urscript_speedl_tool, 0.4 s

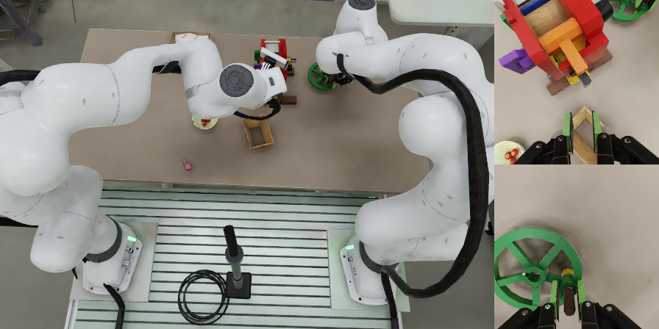R 297 1031 732, 0 100 0, 70 0 -71, 23. L 58 935 598, 22 88 43, 89 0 -45, 28. Camera 1076, 1 92 38, 100 -1 0

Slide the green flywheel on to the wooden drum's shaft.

speedl(in_tool([0.000, 0.002, -0.055, 0.00, 0.00, 0.00]), a=5) # right
rq_move(255) # right
speedl(in_tool([0.000, 0.000, 0.000, 0.00, 0.00, 0.00]), a=5) # left
rq_move(177) # left
